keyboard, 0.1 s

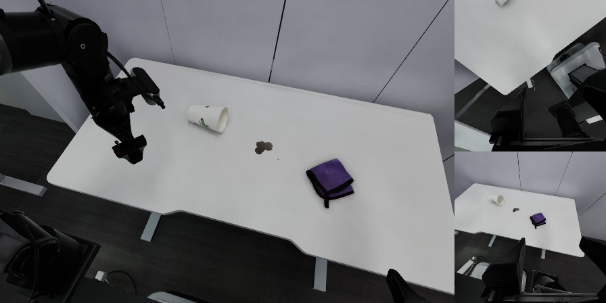R 267 343 15, 6 62 78, 100 -3 -5, 100. L -208 413 275, -5 100 -5, 60 -1 -80, 100. Camera 685, 0 86 51, 100 0 0

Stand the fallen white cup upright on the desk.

L> d11 f10 w17 e4 j1
